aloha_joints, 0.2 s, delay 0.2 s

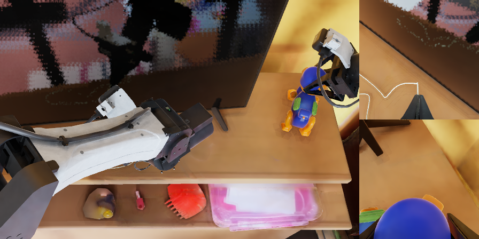R joints -16 122 100 -62 -39 -78, 444 -324 119, 25 58 -77, 91 -42 -2, 55. L joints -51 121 87 -61 -54 -102, 340 103 94, 59 55 -59, 72 -70 6, 0. Camera 8 3 721, 48 -4 -87, -2 -100 4
[-0.897, 2.120, 1.511, -1.073, -0.935, -1.777, 0.00, -0.273, 2.125, 1.754, -1.089, -0.679, -1.359, 0.56]

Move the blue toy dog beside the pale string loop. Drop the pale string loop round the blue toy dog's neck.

[-0.897, 2.120, 1.511, -1.073, -0.934, -1.777, 0.00, -0.273, 2.112, 1.747, -1.082, -0.680, -1.357, 0.44]
